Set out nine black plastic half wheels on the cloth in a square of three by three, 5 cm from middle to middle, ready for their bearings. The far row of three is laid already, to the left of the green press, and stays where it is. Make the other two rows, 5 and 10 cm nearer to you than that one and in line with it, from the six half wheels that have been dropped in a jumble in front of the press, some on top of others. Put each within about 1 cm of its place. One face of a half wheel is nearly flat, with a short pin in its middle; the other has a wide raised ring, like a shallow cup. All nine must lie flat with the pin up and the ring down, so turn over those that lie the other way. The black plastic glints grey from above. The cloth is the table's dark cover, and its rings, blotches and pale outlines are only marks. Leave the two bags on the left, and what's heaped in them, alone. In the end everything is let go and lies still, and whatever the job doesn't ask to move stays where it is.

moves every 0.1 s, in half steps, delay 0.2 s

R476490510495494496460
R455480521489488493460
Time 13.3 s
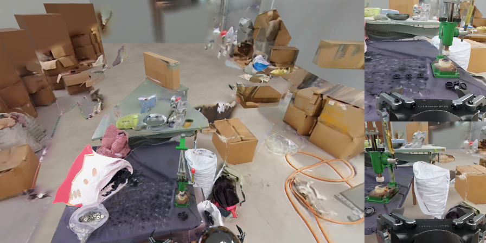C533 R572787398481527595598503518104e596766240 L471794395512532594599497489104e456765234

R423470537486482490460e561544589
R404480546481478486471e563556627
R412482542487480488483
R432486535491484493492
R438500529489486493500
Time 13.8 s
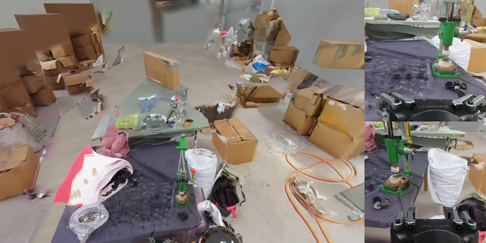C533 R555784406472543586595498532047e610771262 L471794395512532594599497489104e456765234

R440508529487484486500e657430705
R426508536485480486500e600424716
R419506544486480484500
R413508551486478484500
R407516551482476483500e486404703
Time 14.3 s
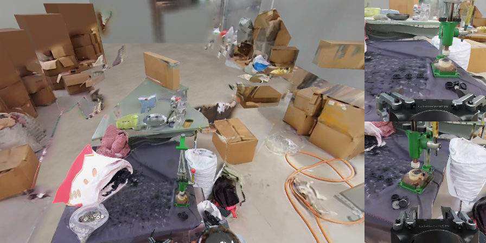C533 R533787414463559572588497548045e634757313 L471794395512532594599497489104e456765234

R411522559482478483500e463394689
R411522561484478483500
R416536558482478483500
R418544556480478482500e413386630
R440548552484484483500e414400601
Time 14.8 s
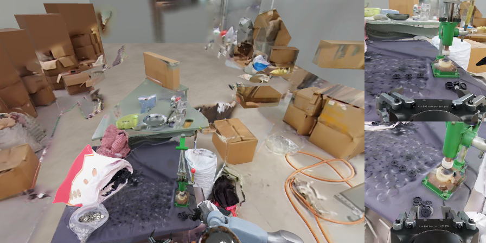C533 R506795425457576548574499568045e624736354 L471794395512532594599497489104e456765234

R459546551487488486500
R475552532489490489500
R487548525492492490500e447460533
R496540515494492492500e463462523
R503528513495494495500
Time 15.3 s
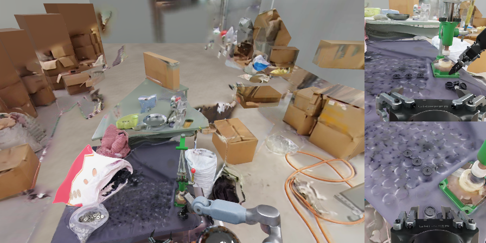C533 R496807431460585534565500576045e609722370 L471794395512532594599497489104e456765234

R506516510
R505506505e495488505
Re497488503
hold
hold
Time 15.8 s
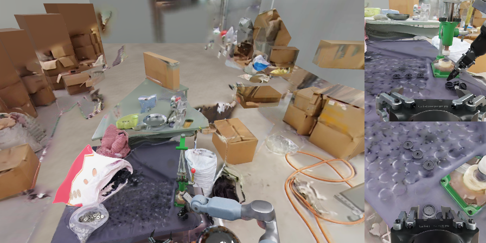C533 R496810433461586532563501577045e604717373 L471794395512532594599497489104e456765234

hold
R499512498
R499526496
R502534494e486486506
R503532497e483476510
R505518504
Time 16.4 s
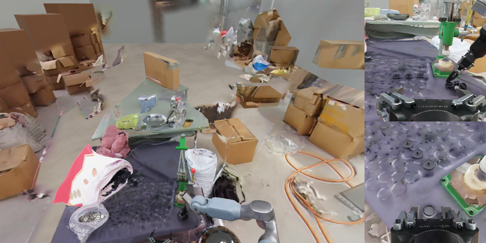C533 R495815432460586531563502577045e603717374 L471794395512532594599497489104e456765234

R503516503
R500512500e485476508
R502510499e483468510
R505500504501500498477
R503500503500500500477
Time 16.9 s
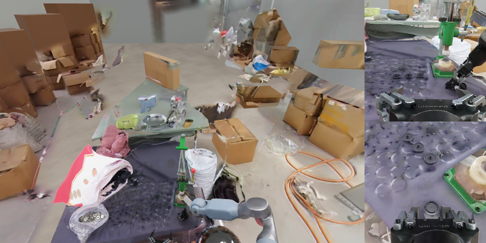C533 R496818432460586531563501577045e600713375 L471794395512532594599497489104e456765234

R500500500500500500484
R502500501501500498491
R502500501500500500491
R500500500500500500491
R502488501
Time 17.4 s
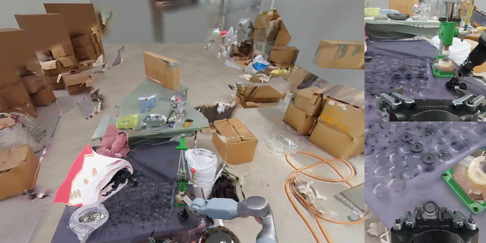C533 R496818432461586531563501577032e599711376 L471794395512532594599497489104e456765234

R502476501
R500456500
R496444501e501444504
R496462501e495454505
R499486502
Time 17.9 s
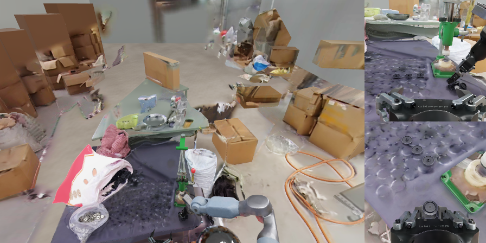C533 R496810433461586532564501577032e600707376 L471794395512532594599497489104e456765234

R500504494
R497500497
R499500498
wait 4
R498496499493502511490 L505500514504512499460
R498492499485506523490 L510500530511524499460
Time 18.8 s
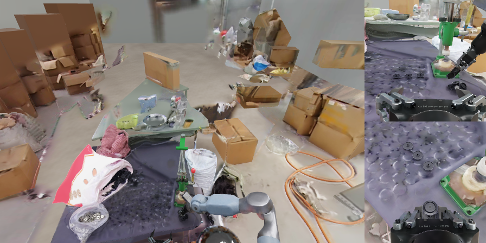C533 R496809432461586532563500577032e601703376 L471794395512532594599497489104e453766236

R503488505480510534490 L506502547514536502460e400512562
R501486504476510541490e546518484 L510506555516544500473e390514584
R503488505476512543490e540522482 L508506560520546503485
R506490508477512539490 L510510561518546501494
R505492504474510541490 L512508561516546500500
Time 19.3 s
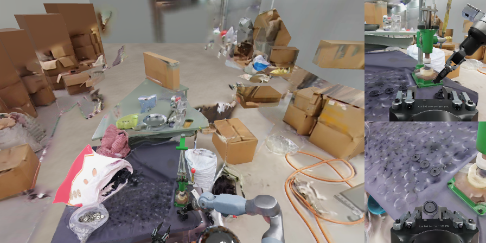C533 R494805431436574519562535570032e609708373 L476794406545519587589499454048e437768251

R500486506476512543490 L512510563518546501500
R506490508476512541490 L516508562519546499500
R503490503474510541490 L516510562516544500500
R502488507474512543490 L516506556515538500500
R502490507474512543490 L515502550513532499500
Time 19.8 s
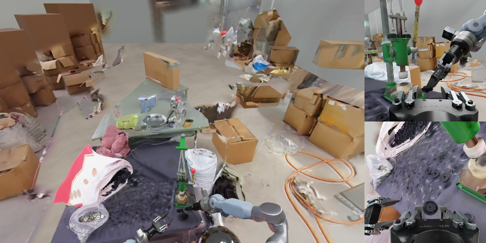C533 R493801430413547510545572553032e615720368 L483795419580505560560510420047e425773282

R503494505474512541490 L516504533511524499500
R501494504474512541490 L512502524506516500500
R498494499474510541490e482574474 L507504512502508501500
R500496500474510541490e476574473 L502500507
R499494504477510537490
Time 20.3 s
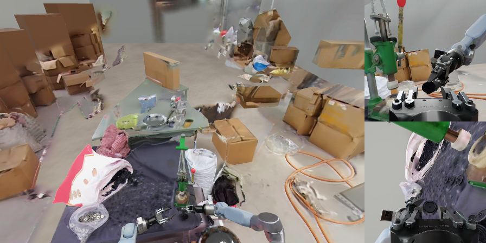C533 R492797429401512511515594529032e613735363 L486795426590501544543516411047e427773304

R499498502481510530490
R501498502486508521490
R502502501490504514490 Le490494499
R501500504496502507490 Le488494499
hold
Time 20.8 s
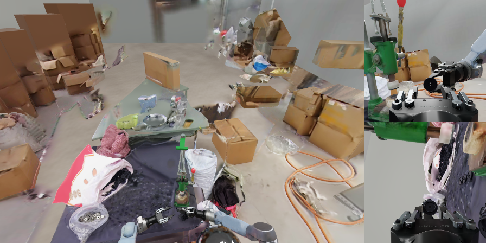C533 R492795429402489517491599514032e608746359 L487795426590500543543516411047e426773306

hold
hold
hold
hold
hold
hold
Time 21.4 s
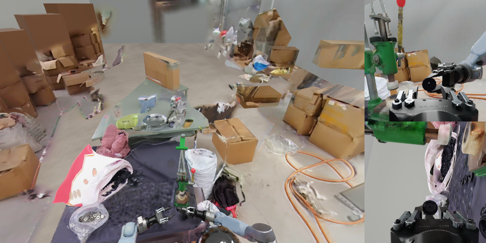C533 R492796429402488518491599514032e607748359 L487795426590501543543516411047e426772306

hold
L509500505
L519500507
L523500506
L520500503
L517500505
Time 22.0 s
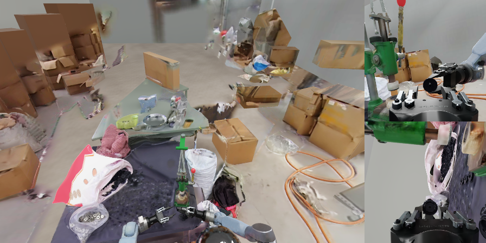C533 R492796429402488518491599514032e607748359 L489795427590501544543517411047e426772307

L517500507
L517500505
L512502503
L512502503
L512500503
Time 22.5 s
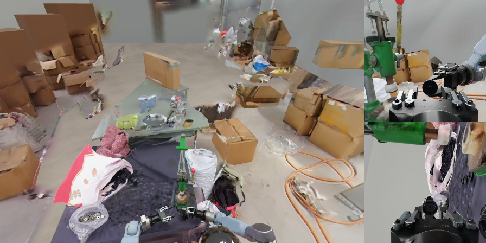C533 R492796429402488518491599514032e607748359 L492795428590501543543517411047e428773308

L508502502498500499474
L504502499498500499474
L504500499500500500483
L504500501500500500491
L502500501500500500491
